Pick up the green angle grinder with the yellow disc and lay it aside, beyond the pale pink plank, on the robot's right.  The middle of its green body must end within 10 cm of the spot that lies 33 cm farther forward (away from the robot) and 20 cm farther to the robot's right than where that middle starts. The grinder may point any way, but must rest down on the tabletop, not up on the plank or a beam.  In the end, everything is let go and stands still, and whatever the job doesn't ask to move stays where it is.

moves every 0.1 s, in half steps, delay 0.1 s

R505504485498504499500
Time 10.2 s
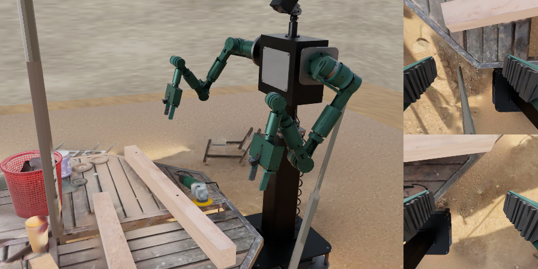C520 R452670784476597491466500594080e502647823 L549669574478597491469502595080e595656593

R508506471498506499500
R522512440498516495500
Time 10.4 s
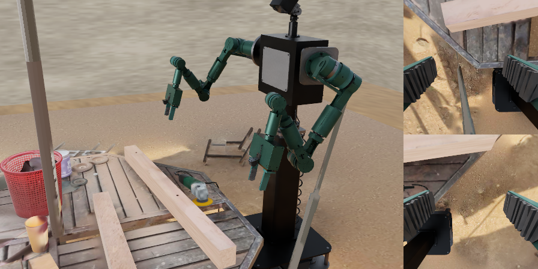C520 R453670782476597491467500595080e503648821 L549669574478597491469502595080e595656593

R531518413494526494500
R541524391491534490500
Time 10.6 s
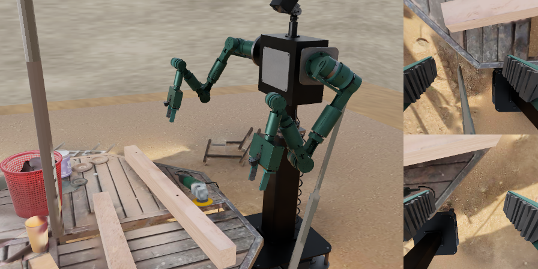C520 R456672775478597492475502597080e504649814 L549669574478597491469502595080e595656593

R543526386490544488500
R546526378488550485500
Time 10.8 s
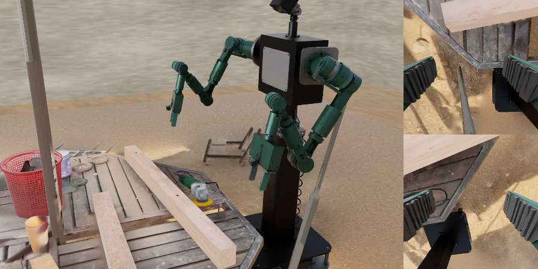C520 R461675763481598492491507599080e508650803 L549669574478597491469502595080e595656593

R544526382488554485500e547496398
R544526378486556485500e553490400
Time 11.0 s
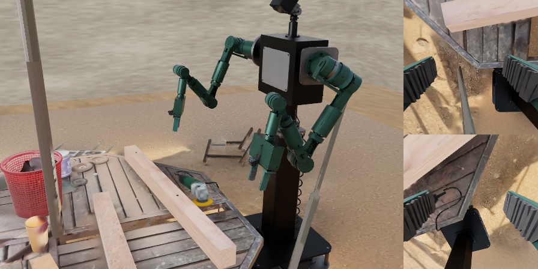C520 R466678750485598491512511599080e514650791 L549669574478597491469502595080e595656593

R546528378485558484500
R544530382486556485500
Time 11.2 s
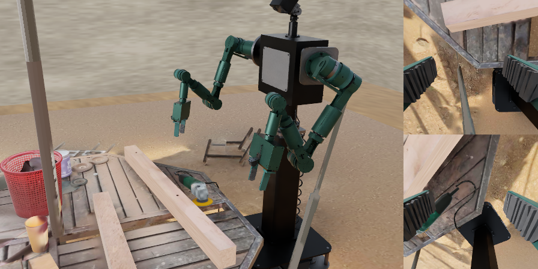C520 R470681737489599489534514593080e520649780 L549669574478597491469502595080e595656593

R546534378486554485500
R541540385488554485500
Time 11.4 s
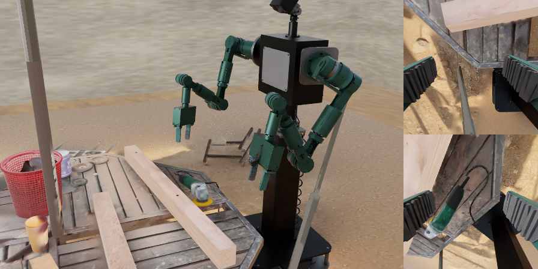C520 R476685724492599486555516582080e527647770 L549669574478597491469502595080e595656593

R545544385488550485500e534480457
R540548393490540488500e516486478
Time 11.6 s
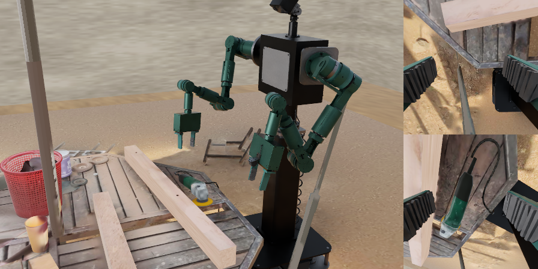C520 R483691708496598482575515565080e534644762 L549669574478597491469502595080e595656593

R533550401492534493500
R528544421493524495500
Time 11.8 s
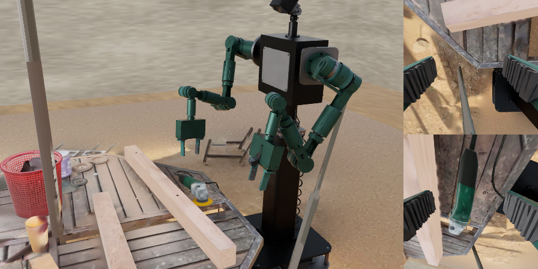C520 R486697698496598480583514553080e537642758 L549669574478597491469502595080e595656593

R522540438497512497500e489492494
R513530458e469498508
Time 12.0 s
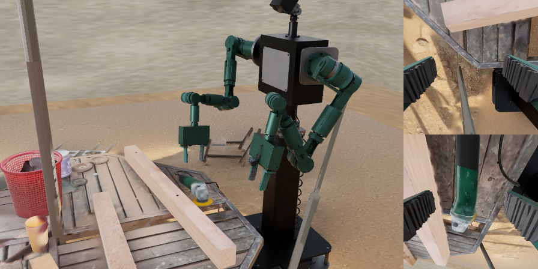C520 R490700690498598479586513549080e537641757 L549669574478597491469502595080e595656593

R502518477
R499510491
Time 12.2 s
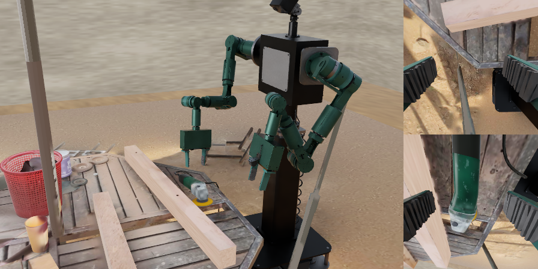C520 R491702687497598479586513549080e536640757 L549669574478597491469502595080e595656593

R496504499
R494502500
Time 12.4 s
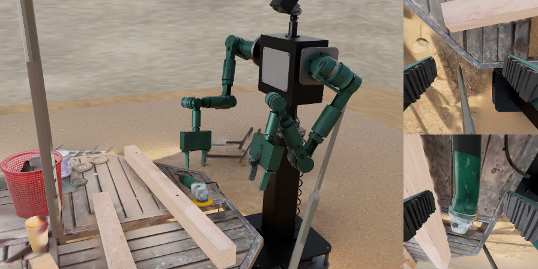C520 R491703687497598479586513549080e535640757 L549669574478597491469502595080e595656593

R493500502
R495500502
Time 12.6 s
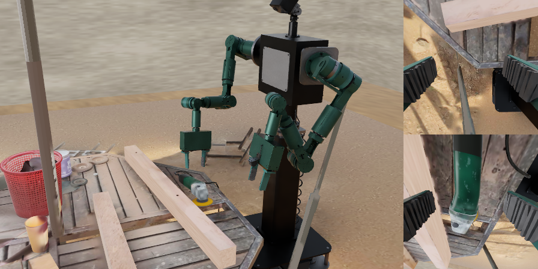C520 R491703687497598479586513549080e535640757 L549669574478597491469502595080e595656593

R495502502
R495502502e490504509
R495502502
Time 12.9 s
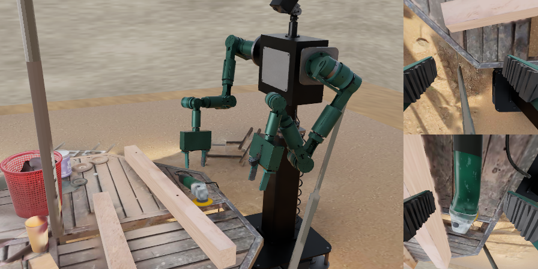C520 R491703687497598478586513549080e535640757 L549669574478597491469502595080e595656593

R493502502
R493502502
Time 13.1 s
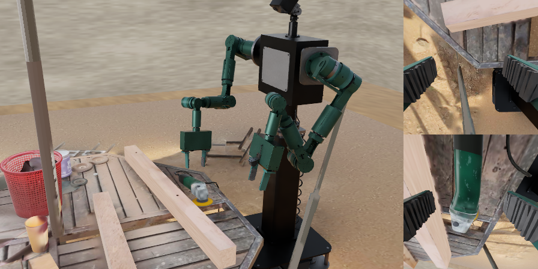C520 R491703686497598478586514549080e535640757 L549669574478597491469502595080e595656593

R495500502
R495500502
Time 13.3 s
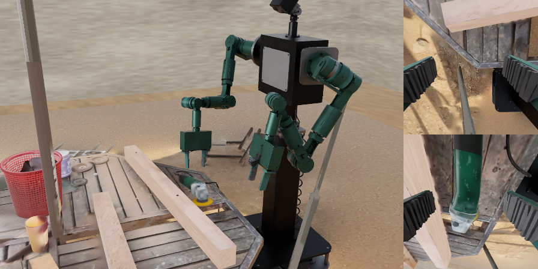C520 R491703686497598479586513549080e534640757 L549669574478597491469502595080e595656593

R495502502
R494514498
R494524494
R495544490500504500500e474504514
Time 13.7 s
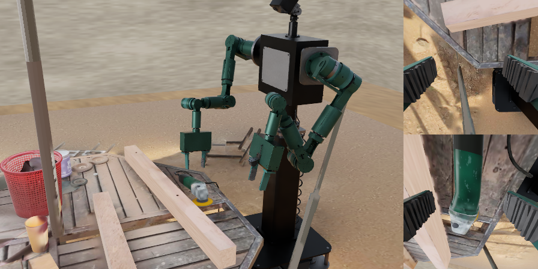C520 R491704686497598479586513549080e534640757 L549669574478597491469502595080e595656593

R493560485500508500500e467502516
R491560488
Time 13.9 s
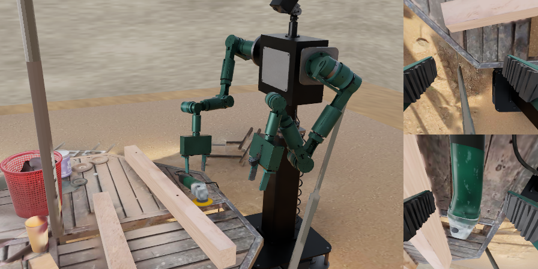C520 R490710684497598479587513547080e532640758 L549669574478597491469502595080e595656593

R491550488
R493542491
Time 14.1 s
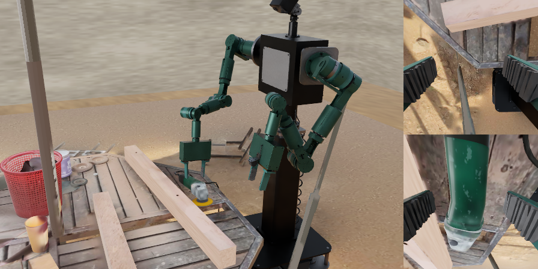C520 R490716683497598479588513546080e529639758 L549669574478597491469502595080e595656593

R494534494e474494508
R493526495e471496509
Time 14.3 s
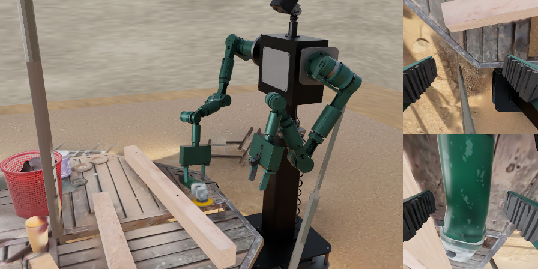C520 R490720682497598479588513546080e528638758 L549669574478597491469502595080e595656593

R490520499
R494510498
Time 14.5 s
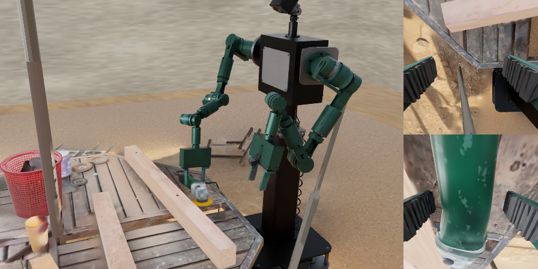C520 R490723681497598479588513547080e525638758 L549669574478597491469502595080e595656593

R496502501
R495500502
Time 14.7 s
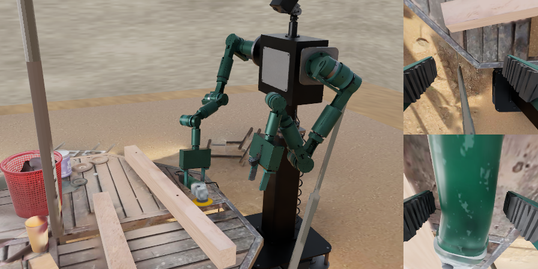C520 R490724681497598479587513547080e525637758 L549669574478597491469502595080e595656593

R495502502
R496502501
R497500501
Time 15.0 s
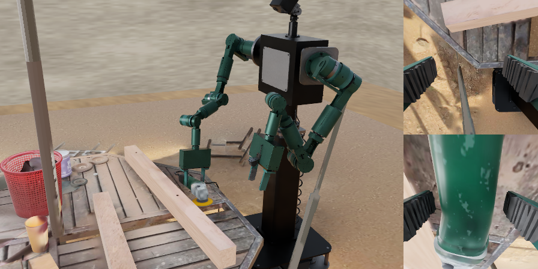C520 R490724681497598479587513547080e525637758 L549669574478597491469502595080e595656593

R497500503
R497500503
